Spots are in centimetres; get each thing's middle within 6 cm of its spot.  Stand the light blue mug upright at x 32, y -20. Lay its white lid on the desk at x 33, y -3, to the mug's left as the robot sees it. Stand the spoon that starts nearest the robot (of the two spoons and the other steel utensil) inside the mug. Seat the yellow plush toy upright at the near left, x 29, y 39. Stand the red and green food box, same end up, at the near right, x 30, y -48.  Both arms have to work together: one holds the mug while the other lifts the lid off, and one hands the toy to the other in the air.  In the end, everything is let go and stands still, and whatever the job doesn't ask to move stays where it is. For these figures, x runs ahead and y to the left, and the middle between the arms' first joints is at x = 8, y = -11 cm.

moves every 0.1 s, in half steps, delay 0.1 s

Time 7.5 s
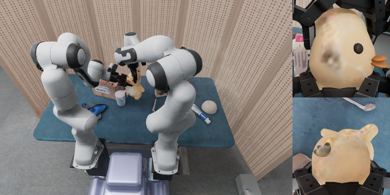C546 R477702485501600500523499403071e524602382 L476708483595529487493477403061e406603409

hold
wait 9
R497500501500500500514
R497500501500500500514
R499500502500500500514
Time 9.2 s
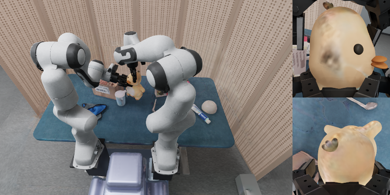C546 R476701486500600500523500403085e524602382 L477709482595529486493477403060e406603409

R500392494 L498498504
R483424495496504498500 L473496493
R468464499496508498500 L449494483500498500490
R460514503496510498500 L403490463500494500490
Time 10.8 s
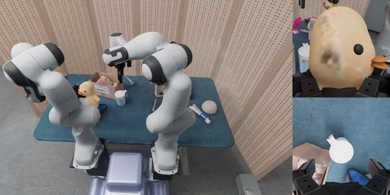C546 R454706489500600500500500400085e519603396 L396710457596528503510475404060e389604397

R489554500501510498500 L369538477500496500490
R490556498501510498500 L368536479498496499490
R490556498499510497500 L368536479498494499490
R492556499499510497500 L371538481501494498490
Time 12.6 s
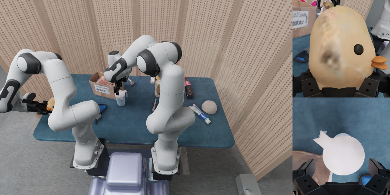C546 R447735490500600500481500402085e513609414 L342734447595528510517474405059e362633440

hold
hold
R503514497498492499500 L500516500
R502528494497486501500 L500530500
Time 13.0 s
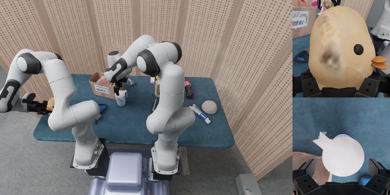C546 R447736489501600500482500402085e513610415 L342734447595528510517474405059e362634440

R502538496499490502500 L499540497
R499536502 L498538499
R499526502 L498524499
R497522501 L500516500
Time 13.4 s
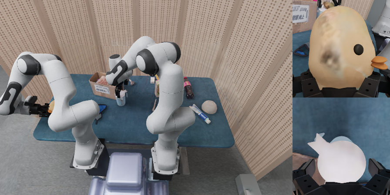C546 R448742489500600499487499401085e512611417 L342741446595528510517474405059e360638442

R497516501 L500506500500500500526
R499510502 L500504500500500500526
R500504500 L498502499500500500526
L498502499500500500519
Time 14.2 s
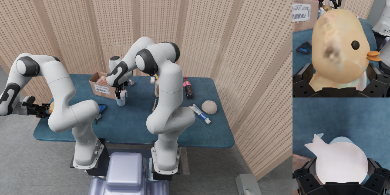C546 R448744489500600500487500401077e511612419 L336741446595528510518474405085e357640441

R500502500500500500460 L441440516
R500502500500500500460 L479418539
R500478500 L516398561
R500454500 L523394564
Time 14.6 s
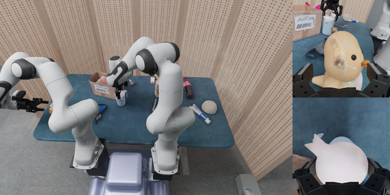C546 R448744489500600500487500401077e512611418 L327727451596527510517474405085e354638437

R526438474499502502490 L541412556502502501500
R552442448 L555428549503504503500
R583474422500504500490 L587454541507508505500
R589494418500506500490 L603470534510512506500
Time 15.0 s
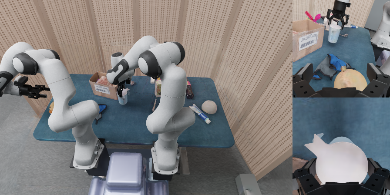C546 R455735483501600499486499401077e515606407 L336709463596528507514477404085e365626433

R583502420 L625492522510516506500
R580498427501504503490 L635504520512518507500
R570492436 L640506518514518508500
R566494436501504503490 L638506517514516508500
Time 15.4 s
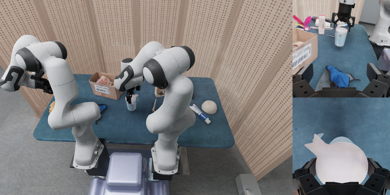C546 R473735467501600499482499402077e521602387 L362706469595532498503486401085e379614425

R558498444 L634508513512516507500
R556498450499504502490 L636512512510516506500
R542506461 L634520506510514506500
R530512469 L629526502508512506500
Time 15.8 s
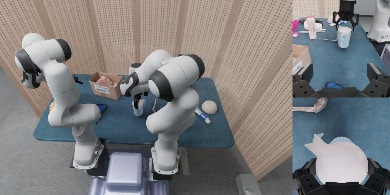C546 R485736456500600499479499402077e525602373 L390708472592537489491495401085e390606413

R516522483 L626534494507510505500
R508528492 L626540490507508505500
R500528500 L626550484505508504500
R497528501 L623554476504506502500
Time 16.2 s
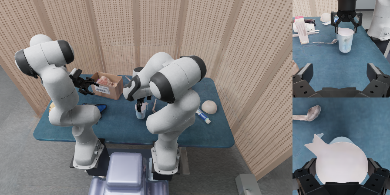C546 R489741452500600499479499402077e526602372 L416715470590540484483499402085e395603406

R497518503 L620562472502506501500
R499510502 L619564470501504503500
L619568470501504503500
L616568471501504503500
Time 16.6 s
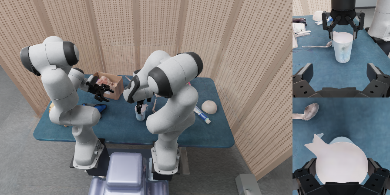C546 R488744452500600499479499402077e524602377 L441726464589541480478499402085e400604409

L606576475
L596582477502502501500
L571578482
L551568487
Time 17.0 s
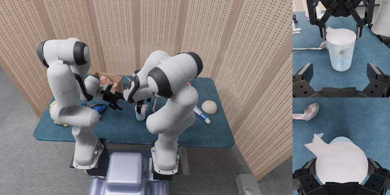C546 R488744452500600499479499402077e524602377 L463742458588541478476499403085e409607420

L530544495
L520532493
L510514498
L501506498
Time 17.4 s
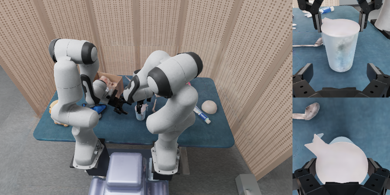C546 R488744452500600499479499402077e524602377 L469750457588541478476500403085e414611429

hold
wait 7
L518506494
L534512491
L561520484
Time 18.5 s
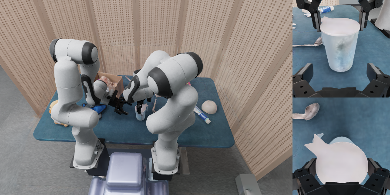C546 R488744452500600499479499402077e524602377 L471751456588541478476500403085e415612430

L572524483
L564516486
L550510490
L534504497
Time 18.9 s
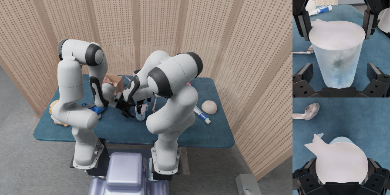C546 R488744452500600499479499402077e524602377 L484754452588542478476500403085e421614432

L529506497
L521506496
L514506497
L506502500501500503460
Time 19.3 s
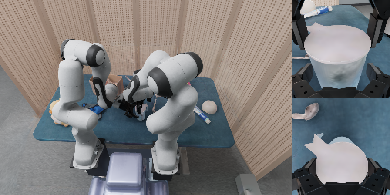C546 R488744452500600499479499402077e524602377 L488755451588542478476500403085e423615432

L504502500501500503460
L504500502500500500460
L503500499498500499460
L503500499498500499460
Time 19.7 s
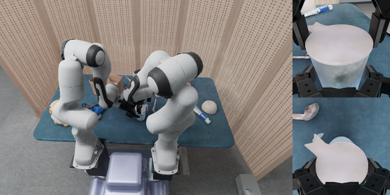C546 R488744452500600499479499402077e524602377 L489755452588543478476500403069e423614431

L503500499498500499460
R499498502 L503502499501500498460
R499494502
R499488502 L503502499
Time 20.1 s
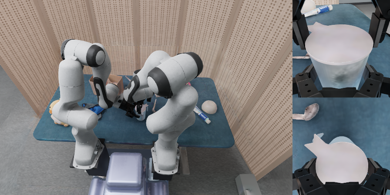C546 R489744452500600499479499402077e524602376 L489755452588542478476500403069e423615432

R497484501 L501504498
R497476503 L498506499
R494470504 L496510500
R494460504 L496512500
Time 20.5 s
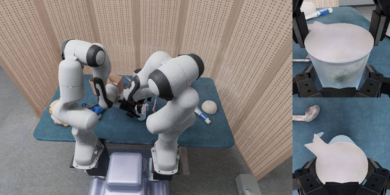C546 R489741452500600499479499402077e525602373 L490754452589541478476500403069e423615432

R501460498 L499506497
R505476493 L496504498499500502516
R502484496 L496504498499500502516
R502496496 L496504498499500502516
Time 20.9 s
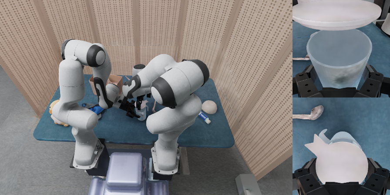C546 R488735453500600500479500402077e527603366 L490755452588541478476500403069e423615432

L499498502500500500510
R502502496 L502494505
R502502496 L501496503
R502502496
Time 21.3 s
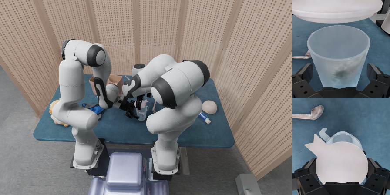C546 R488734453500600500479499402077e528603365 L489756451588542478476500403085e424615432

hold
hold
hold
L478494506
L457490510
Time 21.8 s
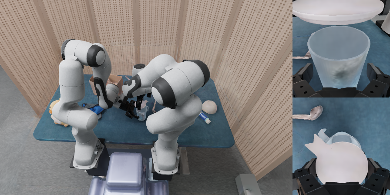C546 R488734452500600499479499402077e528603365 L489755452588542478476500403085e423614432

L420478521
L399472523
R477500499501486498490 L385456526
R453500498500470500490 L385444526
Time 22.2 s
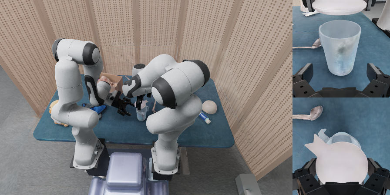C546 R488734452500600499479499402077e528603365 L475752455588543478476500403085e417612430

R409502499500448500490 L385438526
R387506500500430500490 L383438525
R384526501500426500490 L384438523
R402544502499428502490 L384436523
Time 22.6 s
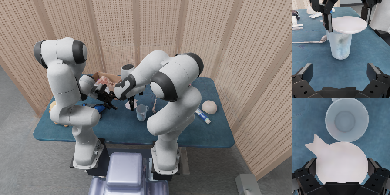C546 R469735451501600500524499403077e524602376 L448739461588542479476500403085e404606419

R427564504499434502490 L385434521
R434570503499440502490 L386434517499502502500
R444570500500446500490 L387432516
R449568502502450501490 L388430514501504503500
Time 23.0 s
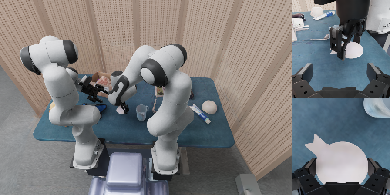C546 R454748451500600499567499425077e515604396 L424725465588543478476500403085e397604410

R460562503502460501490 L389430512
R467558501499470502490 L391432513501502503500
R483550504500484500490 L408442511
R490544504500492500490 L422452511499502502500
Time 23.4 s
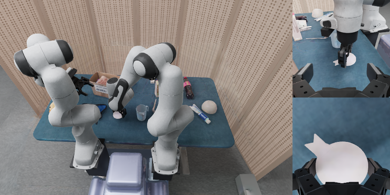C546 R447759450500600499584499445077e508609410 L403712468587544478475501403085e394603406

R495536502 L451472508
R496530500 L466482508
R497520503 L488494504
R496514500 L495500502
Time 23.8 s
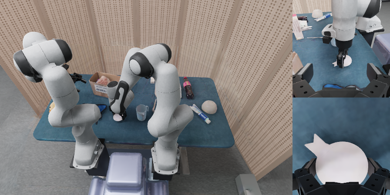C546 R447768451501600499586499448077e503614417 L391704469586545477474500403085e392604408

R496504500
R496502500
hold
hold
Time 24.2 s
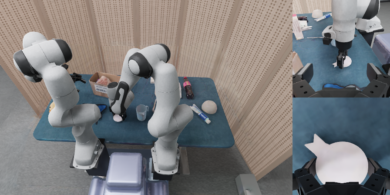C546 R447769451501600499586499448077e502615418 L391704469586545477474500403085e392604408

hold
hold
hold
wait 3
R500500500500500500514
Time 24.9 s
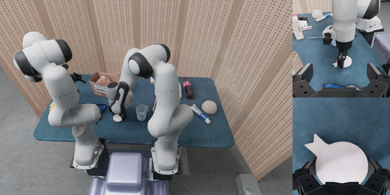C546 R446769451501600499586499448077e502615418 L391705469586545477474500403085e392604408

R500500500500500500508
R500500500500500500508
hold
R500472500
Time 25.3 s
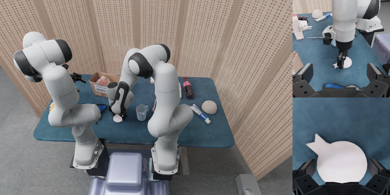C546 R446769451501600499586499448085e503614417 L391705469586545477474500403085e392604408

R500442500
R524404515503508499500
R546390526504514495500
R573396544507518494500
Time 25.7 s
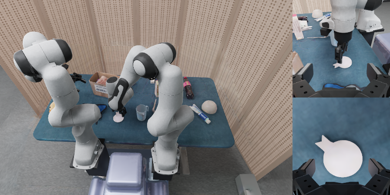C546 R448756454501600501583500445085e509609408 L391705469586545477474500403085e392604408

R579406550508522492500
R588420559508524492490
R592428560506524492490
R596440566506526492493
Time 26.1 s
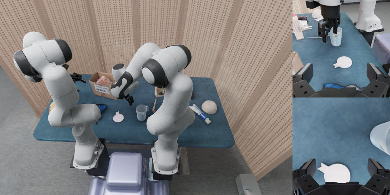C546 R465737465507600507573500431079e519602391 L391705469586545477474500403085e392604408

R601448570506524492500
R604458574506524490500
R606462573505524489500
R604464572505524489500
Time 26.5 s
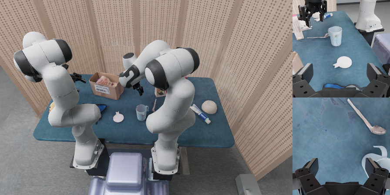C546 R486726481514599509558499419076e523602386 L391705469586545477474500403085e392604408

R605464575506524492500
R605474576506524492500
R603482576505526489500
R601502575503524488500
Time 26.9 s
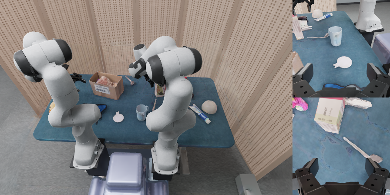C546 R508720496523597510542500409076e525602391 L391705469586545477474500403085e392604408

R597516573503524488500
R585528562502520490500
R569528553503516493500
R542518535502512496500
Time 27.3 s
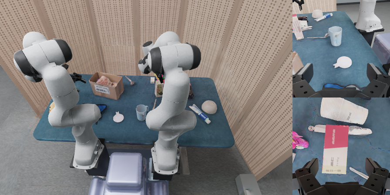C546 R528723510531595508526499403076e527604404 L391705469586545477474500403085e392604408

R528512521502508496500
R511502509
hold
hold
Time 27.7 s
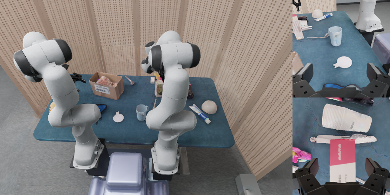C546 R533726515534594507521500402076e528606410 L391705469586545477474500403085e392604408

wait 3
R498522495
R497546492497498501500
R497564497
R500564504
